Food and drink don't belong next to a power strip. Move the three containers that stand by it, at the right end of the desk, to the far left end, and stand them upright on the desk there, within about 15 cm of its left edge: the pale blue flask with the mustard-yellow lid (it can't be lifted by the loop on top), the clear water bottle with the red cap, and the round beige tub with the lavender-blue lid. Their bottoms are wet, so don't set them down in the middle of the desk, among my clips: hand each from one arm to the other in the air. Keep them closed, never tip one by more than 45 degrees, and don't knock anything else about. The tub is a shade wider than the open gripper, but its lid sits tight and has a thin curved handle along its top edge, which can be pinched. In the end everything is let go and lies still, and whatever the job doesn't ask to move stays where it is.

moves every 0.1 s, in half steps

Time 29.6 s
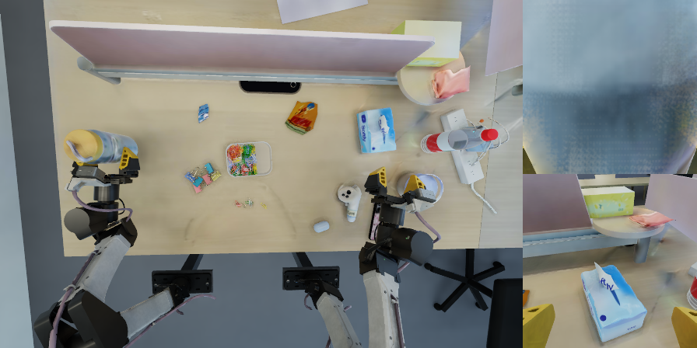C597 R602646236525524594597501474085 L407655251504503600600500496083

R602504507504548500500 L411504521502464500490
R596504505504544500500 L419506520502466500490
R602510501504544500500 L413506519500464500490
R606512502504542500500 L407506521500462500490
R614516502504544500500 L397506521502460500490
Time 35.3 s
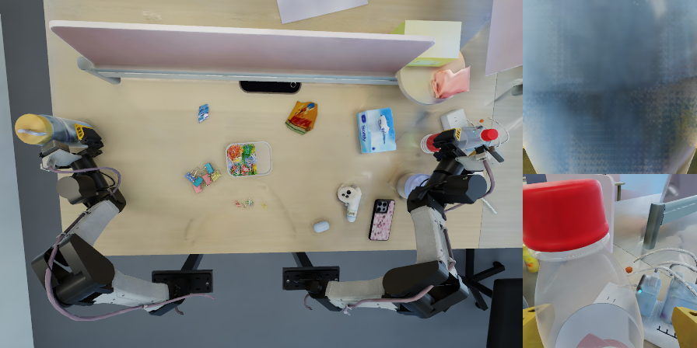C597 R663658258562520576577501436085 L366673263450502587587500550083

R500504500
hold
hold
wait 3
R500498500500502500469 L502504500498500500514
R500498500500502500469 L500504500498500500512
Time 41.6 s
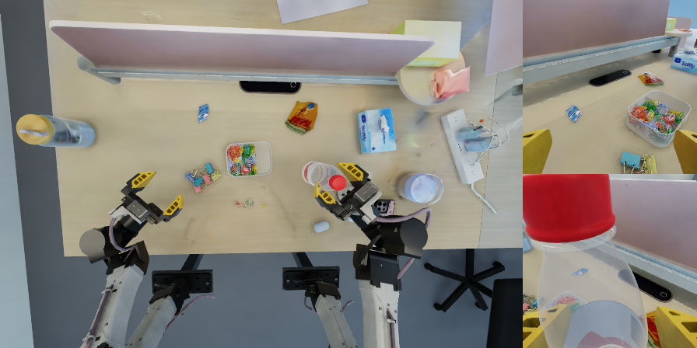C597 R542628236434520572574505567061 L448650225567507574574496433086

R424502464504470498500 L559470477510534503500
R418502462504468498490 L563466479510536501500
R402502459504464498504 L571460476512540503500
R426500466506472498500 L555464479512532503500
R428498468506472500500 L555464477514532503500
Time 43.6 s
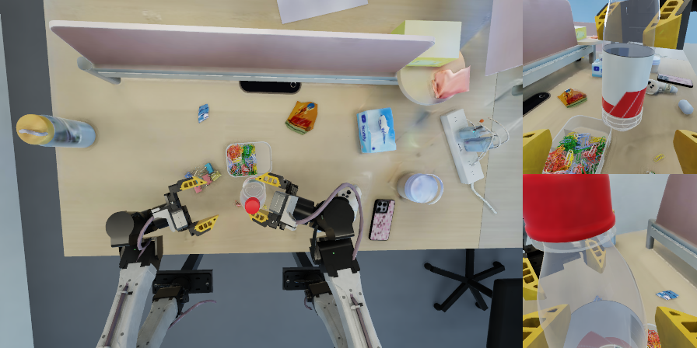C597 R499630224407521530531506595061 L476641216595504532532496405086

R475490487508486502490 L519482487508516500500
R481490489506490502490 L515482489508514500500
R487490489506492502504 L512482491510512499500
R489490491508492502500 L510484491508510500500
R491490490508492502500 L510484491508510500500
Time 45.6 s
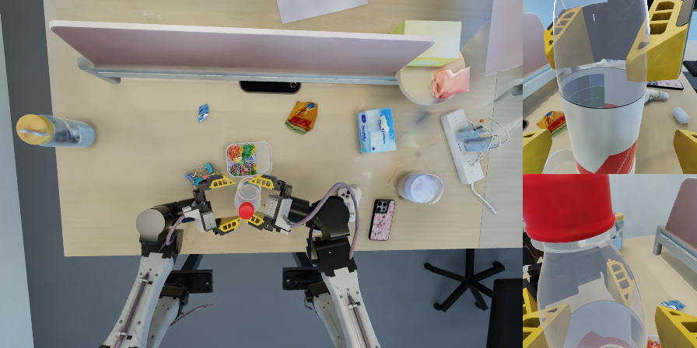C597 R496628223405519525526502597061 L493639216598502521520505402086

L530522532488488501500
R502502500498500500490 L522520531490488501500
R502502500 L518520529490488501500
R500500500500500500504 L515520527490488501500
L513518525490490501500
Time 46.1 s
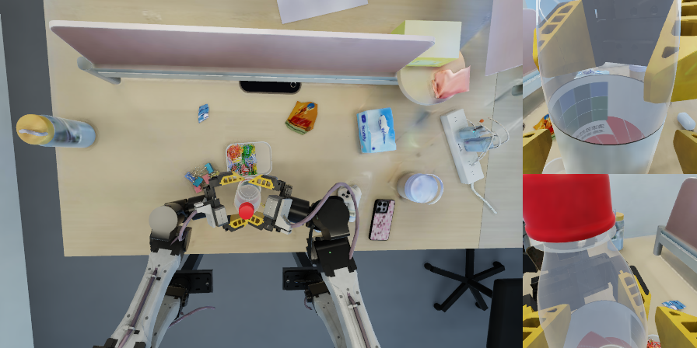C597 R496628223405519525526502597061 L498639218598502522522504402086

L513520523492490500500
R502502500500502500490 L513520523492490500500
L509520522490492501500
R502502500498502500504 L503518522490492501500
L499518520492492500500
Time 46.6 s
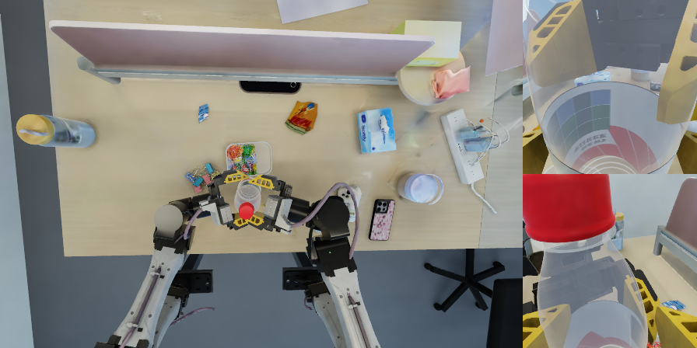C597 R496628223405519525526502597061 L501639219597502522522504403086

L499522518490492501500
L499522516490492501500
R500502500500500500490 L499522516490492501500
L499516512494492500500
R500502500500500500504 L498508508496496500500
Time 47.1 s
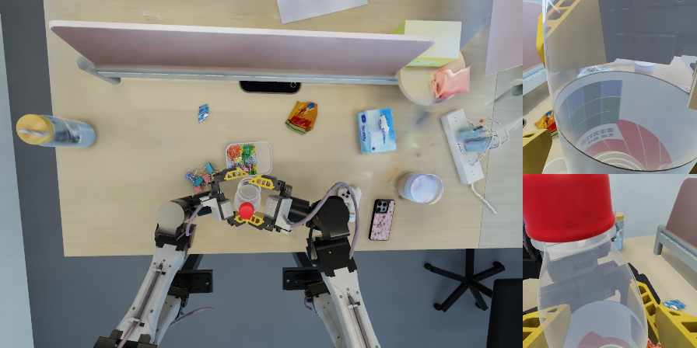C597 R496628223405519525526503597061 L501641221597503525525501403086

L498504504
L500504500
hold
R500500500500500500490
hold
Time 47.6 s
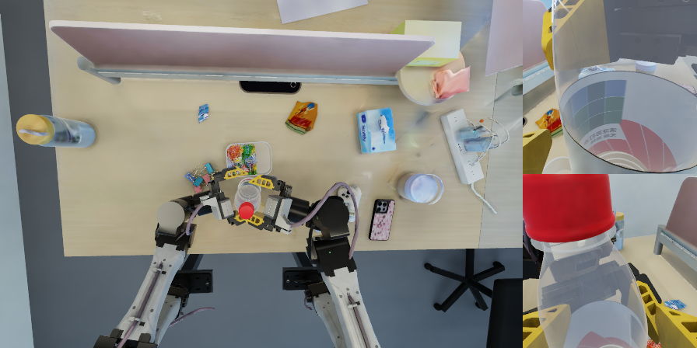C597 R496628223405519525526503597061 L501641221597503526526500403086

R500500500500500500504 L500502500500500500468
L500502500500500500468
L498502500500500500485
R500500496 L494502504500496500493
R500500496 L496502504500496500494
L496502504500498500494
L496502502500498500504
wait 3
R500500496500498500490
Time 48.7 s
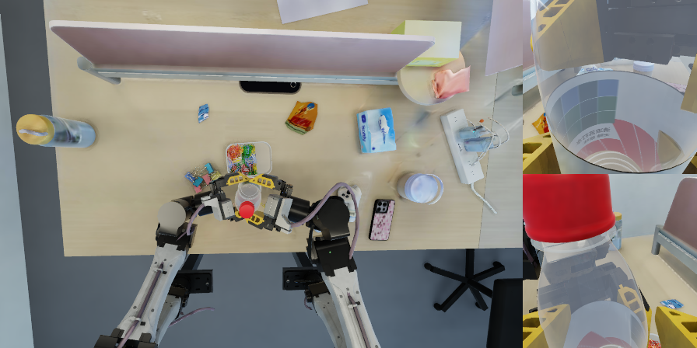C597 R496628223405519526527502596061 L502641221597503524524500403061

hold
R498498496500498500504
hold
hold
R498498498
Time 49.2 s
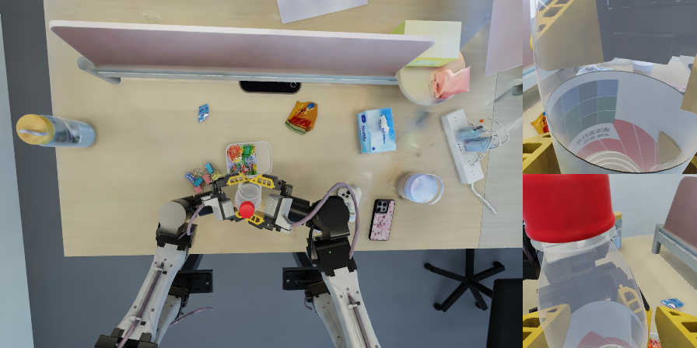C597 R496629223405520526527503596061 L502642220597503524524499403061

R498496498
R498496498500498500490
R498496498500498500504
R498494498
R498494498502498502534
R498494498502500502534
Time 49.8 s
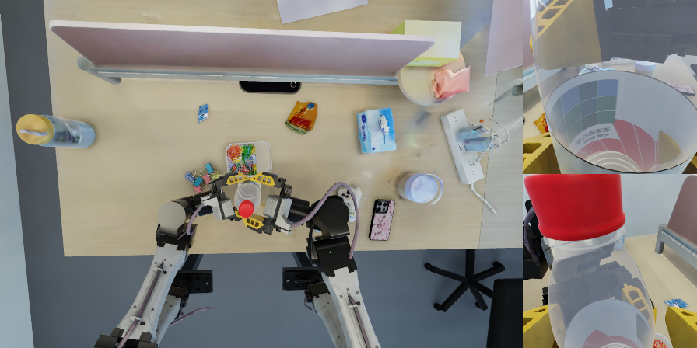C597 R496629222405519523524504597084 L501642222596503526527500404061

R500496504502502500518
R503500510502506498500 L507498490
R503500512502508498500 L509498487500508500500
R503500512502508498500 L507498490500506500500
R532496504502508498500 L504498492
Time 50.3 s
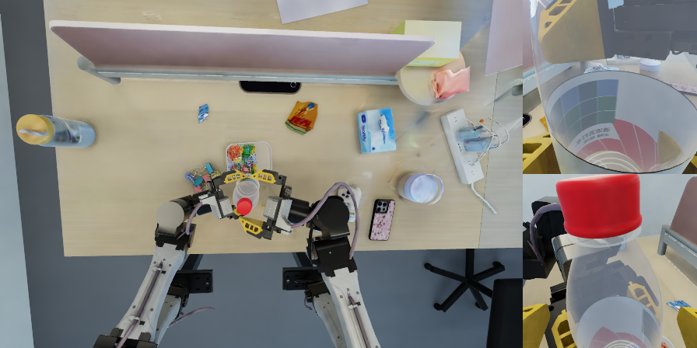C597 R496628221405519523524504597093 L501642222596504528528500404061

R560492493502508498500 L500500492
R559492489502506498500 L498500492
R567500484504510498500 L472502495500492500500
R571514480502514496500 L448504497500484500500
R585520477498522494500 L426502500502476500500
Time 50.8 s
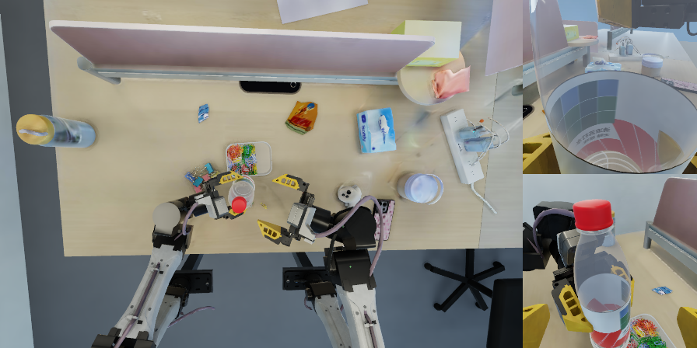C597 R507626220407520531532503595093 L498644222595505530531497405061

R563516483500516496500 L442490501506480500500
R563520485500522494500 L438488503506476500500
R569532486496532492500 L430494504504472500500
R583538486493544490500 L414496507504466500500
R588536489491548490500 L410496509504464500500
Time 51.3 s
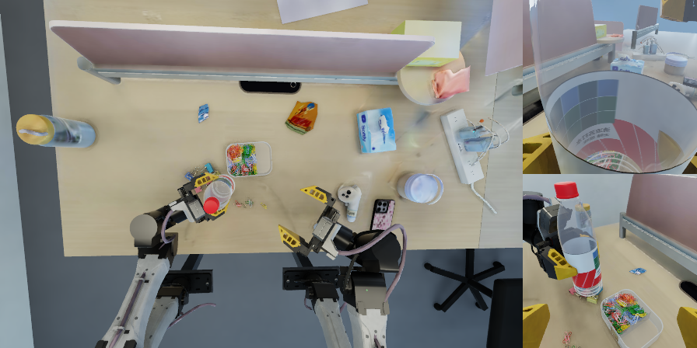C597 R523626215417524550552500586093 L482645222588504548548499412061

R592540493489552491500 L410496507504464500500
R592544495486554493500 L410496507504466500500
R594546495484554493500 L410498507502466498500
R594546495484554493500 L410498507502466498500
R596544495484554495500 L410500505502464498500
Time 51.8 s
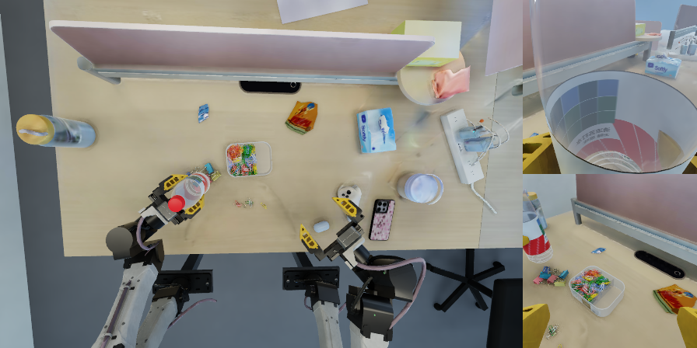C597 R541630213439530574577500564093 L463647224575504566567500425061

R596546493482554495500 L410500505502464500500
R596546491482554497460 L410500505502464500500
R596546489482554497460 L410498507502464500500
R598546489482556499460 L410498505502464500500
R597546487482556499476 L408500505502464498500
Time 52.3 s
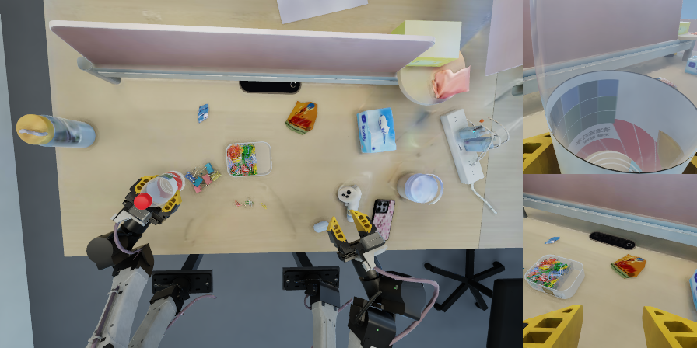C597 R558633210468536587594500535037 L445648226557503582582501443061

R599548485480556501488 L408502505502464498500
R599550485480556501500 L408508505500466498500
R599548483480556503500 L408516505496464496500
R599550481480556503500 L406518505496464496500
R599548479482556505500 L406514507498464496500
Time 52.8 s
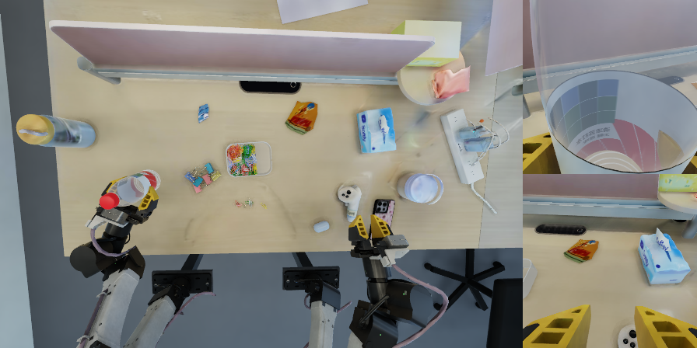C597 R576637208498543590600500502031 L428649227538502593593502462061

R599550477482556505500 L404514507498464496500
R601550477480556507500 L402510509500464498500
R601550477480558507500 L400502511502462498500
R601546477482558507500 L397498515502462500500
R603540475484558507500 L395494516504462500500
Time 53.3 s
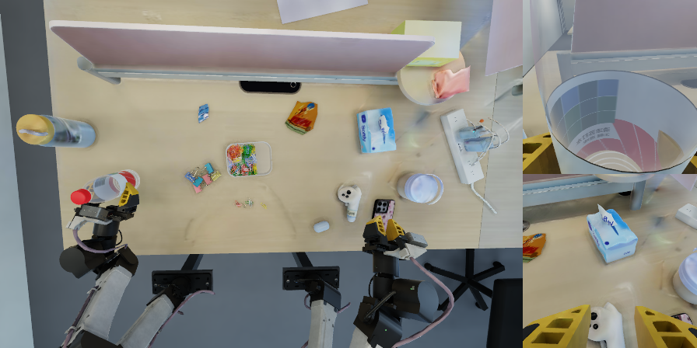C597 R593644204525552582595502469031 L410653228516504599599500484061

R605534474486558507500 L393494514504462502500
R607528474488560507500 L392496512504460500500
R607520476490556505500 L396494511504462500500
R611512478492554502500 L398494511504462500500
R591508481494544500500 L416492508504470502500
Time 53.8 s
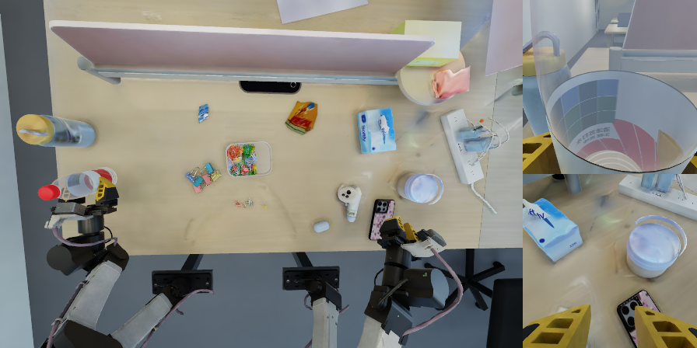C597 R611650200547560565580502440031 L393655230495504600600500505061

R589512483496538500500 L416492508504470502500
R593514483496534500500 L412492507504468502500
R599518483496532502500 L406492507504466502500
R577514488496524502500 L422492506504470502500
R568512492498518500500 L430492506504474502500
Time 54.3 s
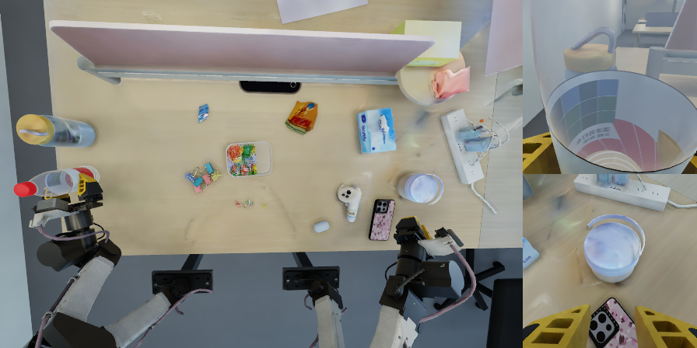C597 R625654197556562555568502427031 L380656231478504598598500522061

R562508495498512498500 L436492503504476500500
R560510495498510500500 L438492503504478500500
R550512495498508500500 L444492503504480500500
R542508498 L452492503504484500500
R536506500 L458492502502486500500
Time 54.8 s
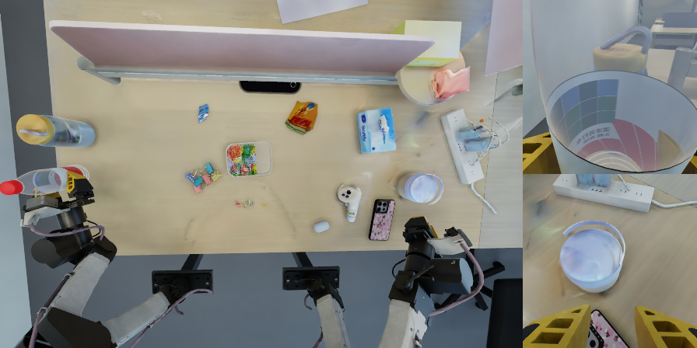C597 R633656196559563551563502423031 L372657232469504595595501531061

R534504500 L462492502502486500500
R532504502 L464492502504488502500
R532506502 L466494502504488500500
R530506502498500498500 L466494502502488500500
R526506503 L470488502504490502500
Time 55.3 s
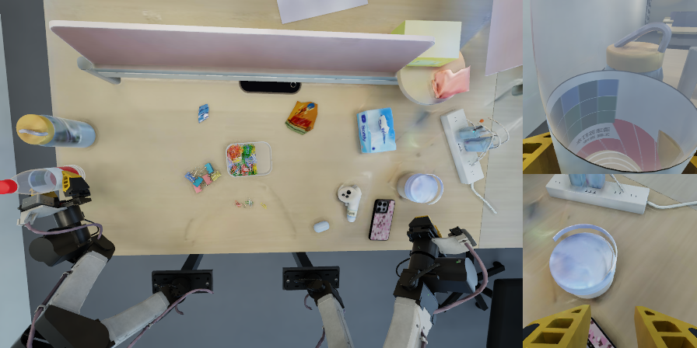C597 R637658196560563550563502422031 L369657232465504594594501535061

R520502503 L474488501504492502500
R518500501 L478490501504492500500
R518500501 L480488503504494502500
R518500501 L482488503504494502500
R516502501 L482488503504494502500
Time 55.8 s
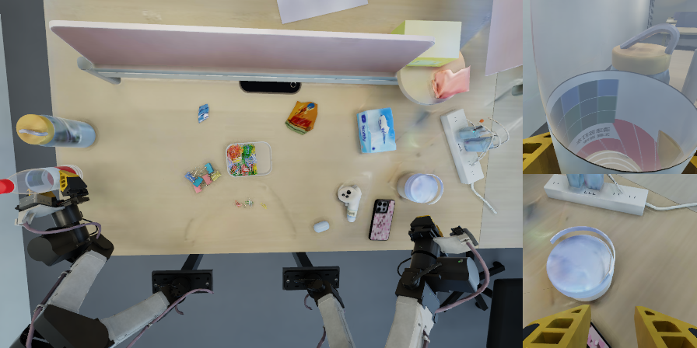C597 R639658196560563550563502422031 L368657232463504593593501537061

R510502501 L486490501
R506502502 L490494501
R504500502 L494496500
hold
hold
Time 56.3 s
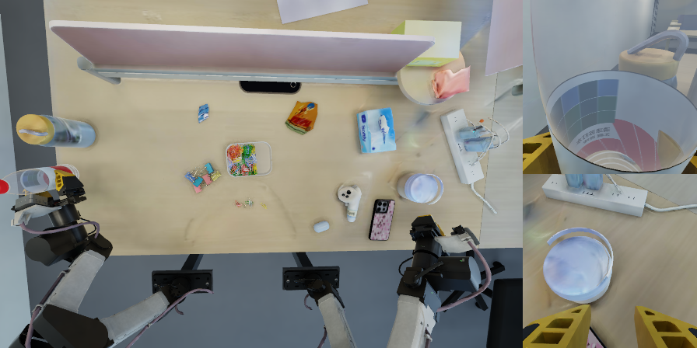C597 R640658196560563550563501422031 L366656232461503592592500539061

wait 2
R521516515500496500500 L500518500
R540532530500490500500 L500536500
R548548542498484502500 L502554500
R530540530498486504500 L502546498
R526532531500488502500 L504538498
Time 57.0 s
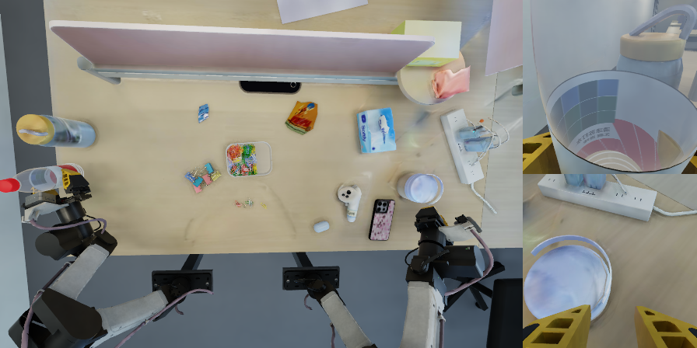C597 R648664202557563553567501426031 L366662232461501592592501539061

R526522531502490500500 L504532498
R526526531500492500500 L504536498
R519528521498494502500 L504536498
R515524517 L504526498
R511518515 L504516498
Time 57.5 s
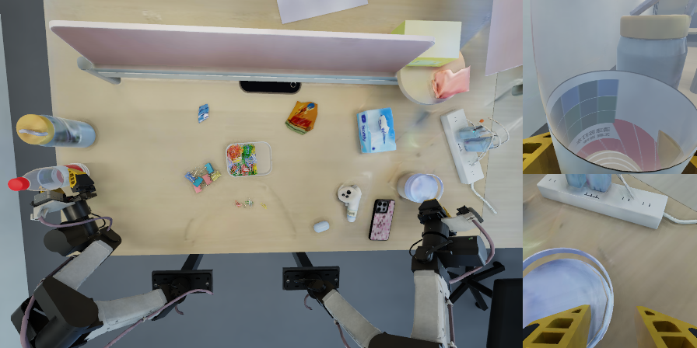C597 R653669207555562555570501428031 L366667232461502592592501539061

R509516514 L504512498
R507516512 L504510498
R507514512 L504512498
R505514514 L504512498
R505514514 L504512498
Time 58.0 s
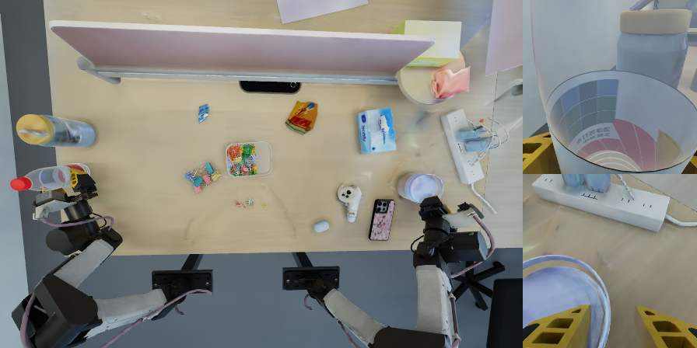C597 R656671209555562555570501428031 L366668232461502592592501539061

R503512510 L504510498
R498510506 L504508498
R496506504 L502506498
R496504504 L502506498
R496504502 L502506498
R496504502 L502506498
R496506502 L502504498
R496506502 L502504498
R496504502 L502504498
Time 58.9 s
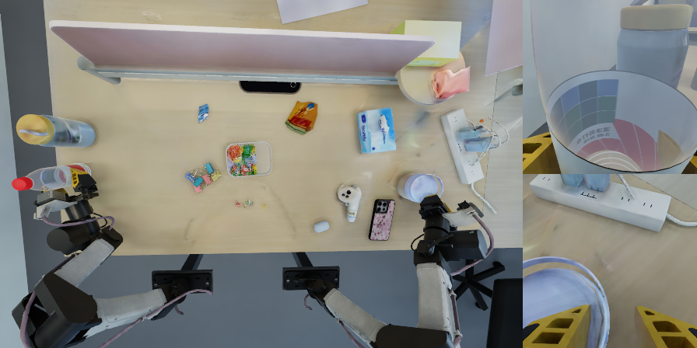C597 R656672210555562555570502428031 L366669232461502592592501539061

R498502502 L504504498
L504502500
L502504500
L502504498
L502504500
L502504500
L502504500
R500502500500500500469 L502502500498500498525
R498500500500500500469 L502502498498500498525
R498502500500500500492 L502502498498500500514
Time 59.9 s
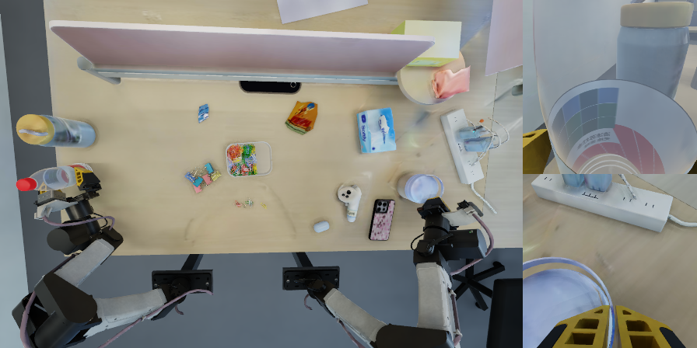C597 R656672210555562556570502429003 L366670232461503592592500539084

hold
hold
hold
R498472494 L509492483498500500500
R498442492 L516486465498500498500
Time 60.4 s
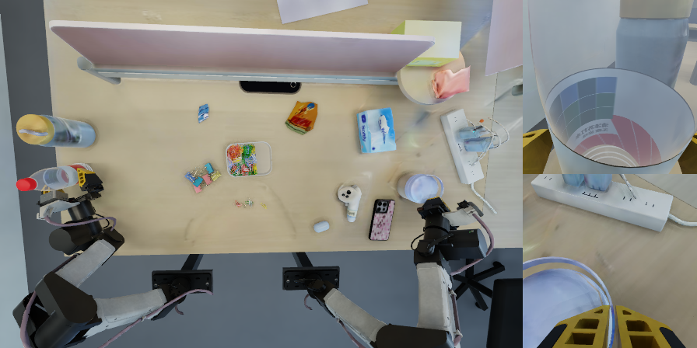C597 R656672210554564555570502429003 L367672230461506592592499539085

R499412488 L518476453498502500500
R506408492504500494498 L510462467
R510382495509500487498 L515462473500504506500
R508362496511498485498 L521470473498506504500
R504356494511498485498 L520468471498506506500
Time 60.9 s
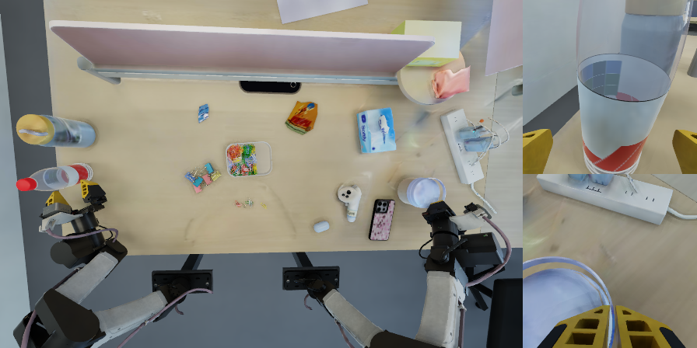C597 R653664208550569552571503429003 L369670222459510591591498541085

R480366503513490483498 L530462468498508506500
R452386507513484485498 L544460466496512504500
R448412507511484489498 L541460474498512506500
R431436512510478491498 L547458487500516508500
R415462513508476496498 L560464497496520504500
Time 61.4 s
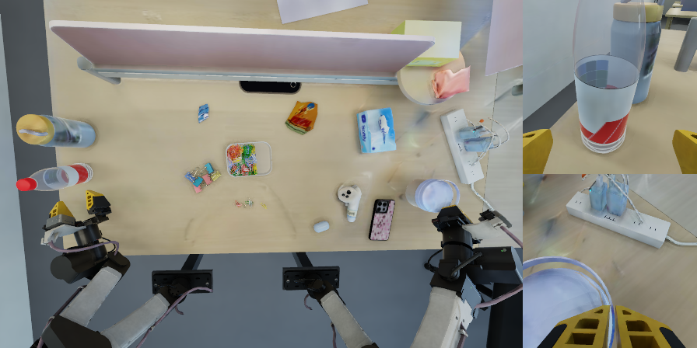C597 R647650209550564559576501435003 L376666215462515591592497538085

R400480509504472500498 L572462498494524504500
R420480506504478500498 L556456505500520508500
R422476506506478498498 L563458511500522508500
R416476506506478498498 L571468508496524504500
R402478509506474498498 L581462508496526506500
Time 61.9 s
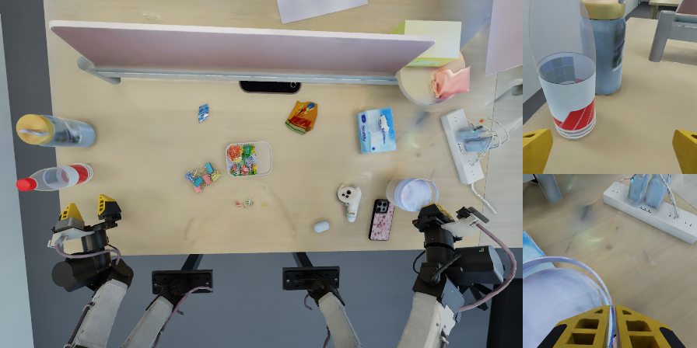C597 R631650212541565565584501446003 L387662214472521594596497529085

R422478508506478498498 L561460509500522508500
R422480506506478498498 L563464509500522508500
R416484504506478500498 L568468506496522504500
R400484505504474500498 L579462508496526506500
R424482504506480500498 L561462509500522508500
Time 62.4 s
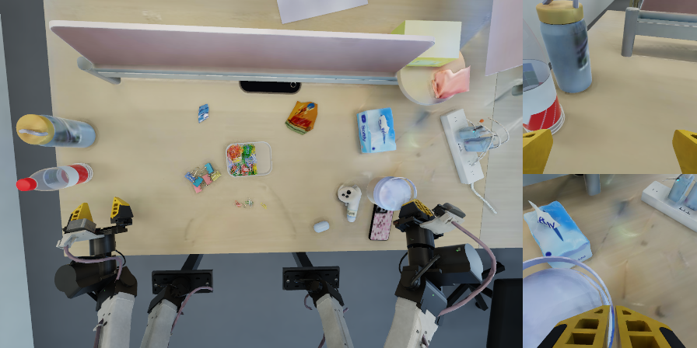C597 R615649215531564570591501459003 L400658214483526595598498519085

R426482504506480500498 L561464509500520508500
R420488502504480500498 L566468506498522506500
R404490505504476500498 L573458508498524508500
R426486502506482500498 L552458507502518508500
R430488500504482500498 L551454511503518510460
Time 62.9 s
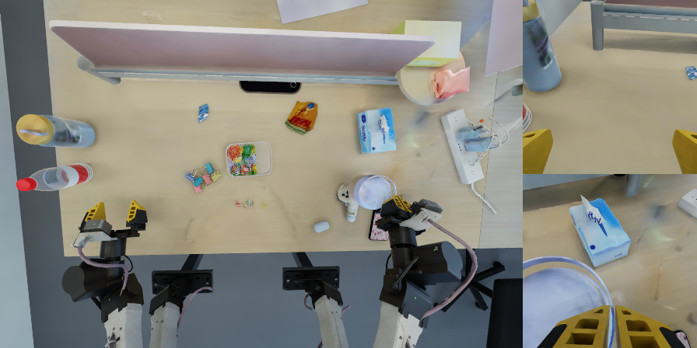C597 R600647218521563574596501472003 L412656213495532594600496507074

R424490498504482502498 L555450511502518508460
R408492501504478502498 L563440515503520510466
R432490498504484502498 L541436516507514512485
R434492497502486502498 L541438516507514512493
R428494498502486502498 L549442513503516510500
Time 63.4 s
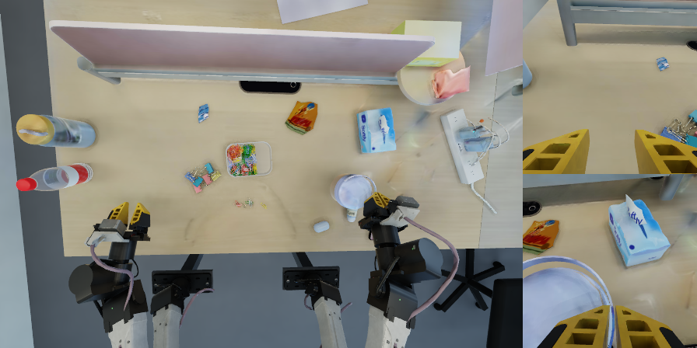C597 R584647221510563577599501487003 L424653212506538592600496496031

R414494501502482502498 L561438515503518510500
R438494495504488502498 L543438516509514512500
R442494495502490502498 L541438514509512512500
R434494496502488502498 L549444511503514510500
R418492500502484504498 L561438513503518510500
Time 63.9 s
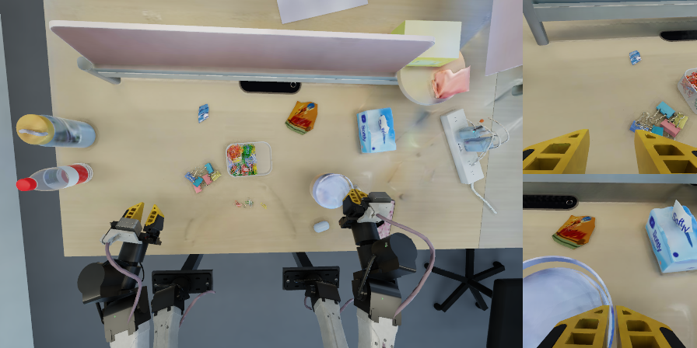C597 R568647223498564577600500502003 L436649212516544589599496485031

R440492497504490504498 L543438514509512510500
R444492497502490504498 L543440512508512508500
R438492499502488502498 L551444509504514508500
R422492502504484502498 L563438511502516506500
R442492501504490502498 L547440512506512506500
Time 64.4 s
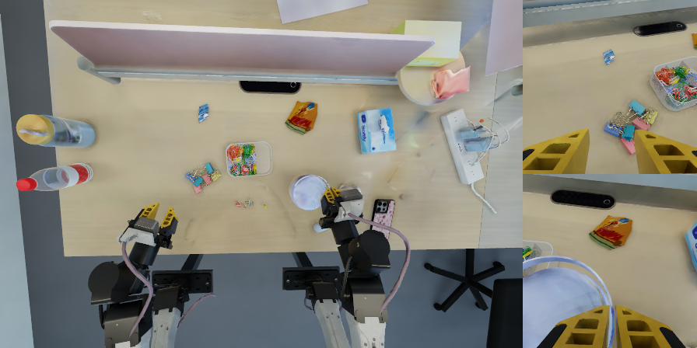C597 R553647224488564576599501515003 L446645212524548585597498474031

R446492505504490504498 L545442514506510506500
R440492509502490502498 L551448511502512504500
R425492512502484502498 L563444511500514504500
R445484513504490504498 L547450512504510502500
R445470519508490504498 L547450512504508502500
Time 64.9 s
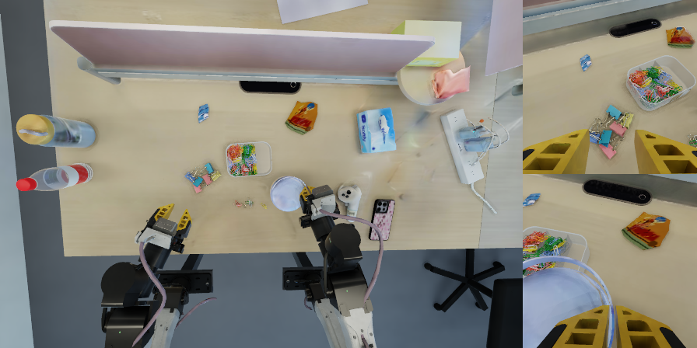C597 R538651224478567571596501528003 L458640212532551580593500463031

R437460523510488505498 L553450511500510502500
R421462524510484505498 L565446511500514502500
R441466519510488505498 L549448511504510500500
R445466517508490506498 L545452510502508500500
R447466519508490506498 L547454510500508500500
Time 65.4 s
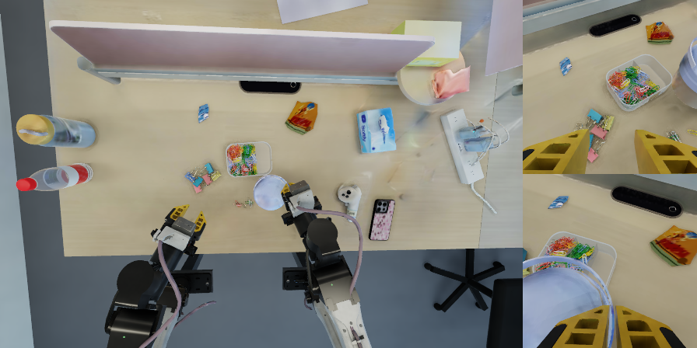C597 R524651226470566569592501539003 L469636211538556574589500454031

R443464519508488506498 L551452511502510500500
R453466517508492506498 L541456510504508500500
R461464516508494506498 L532460508504506500500
R467464516508494506498 L528462509504504500500
R473464515508496506498 L527462511506504498500
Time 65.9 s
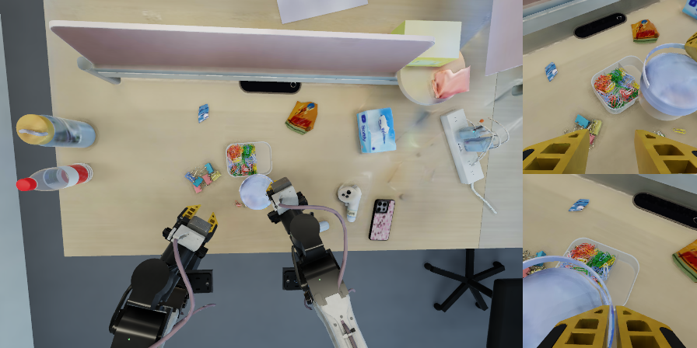C597 R515650228464566566588501547003 L476634211541559570586501449031

R479466513508498506498 L524462509506502498500
R479466513508498506498 L522464509504502498500
R481464513510498507498 L521464509
R481464515510498507498 L521464509506502498500
R481466513508498506498 L520466507506504498500
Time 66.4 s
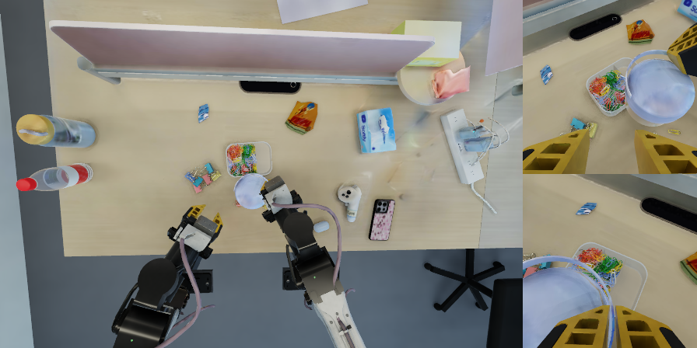C597 R511650229462566565587501549003 L479633212542560568585501447031

R487468511506498506498 L516468507506502498500
R493466510508500506498 L512470507506502498500
R497466510508500506498 L510470507506502496500
R497466510508502506498 L510470507506500496500
R497466510508502506498 L510468507506500496500
R499466510508502506498 L508468508506500496500
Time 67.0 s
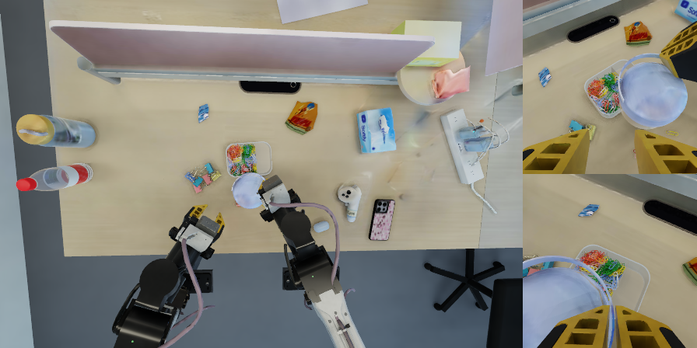C597 R510649229461565566587501550003 L480631212543559568585501447031

R498470508506502506498 L506476506
R498480504 L504488502
R500486502 L504496500
R502490500 L502496500
R502492500
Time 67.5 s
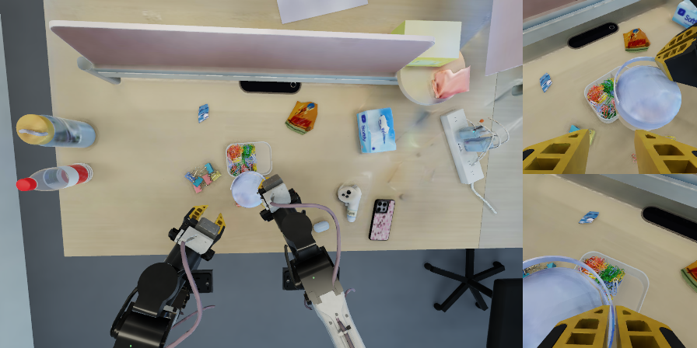C597 R509647230461564567587502549003 L480629212543558569585500447031

R502492500
R502492500
R502492500
R502492500
R502494500
hold
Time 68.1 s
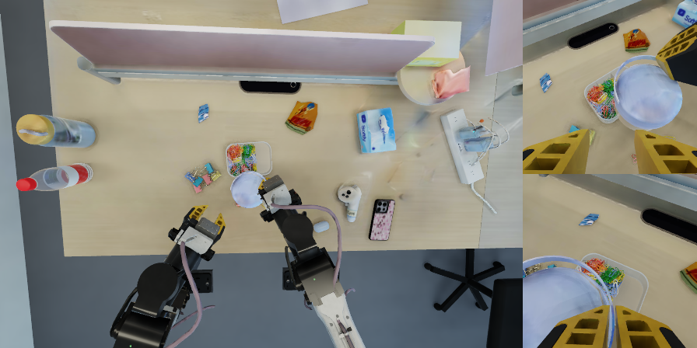C597 R509646230461563567587502549003 L480629212543558569585500447031

hold
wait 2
L515520517502494502500
L528540535504488504500
L532562542502482506500
L516574529494480508500
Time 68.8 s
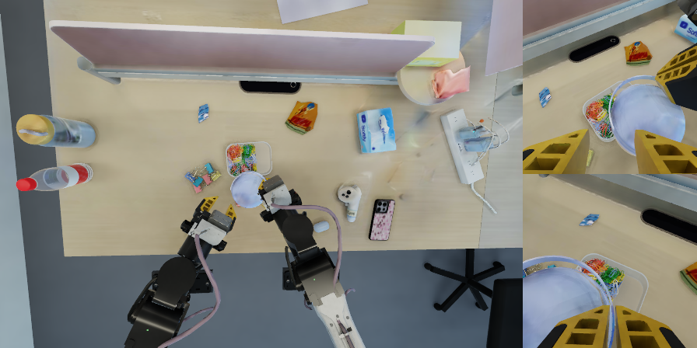C597 R510646230461563567587502549003 L487630218542553574586503449031

L505576526492482506500
L501562526494486504500
L501560524494490504500
L501558518492492504500
L501552512492494504500
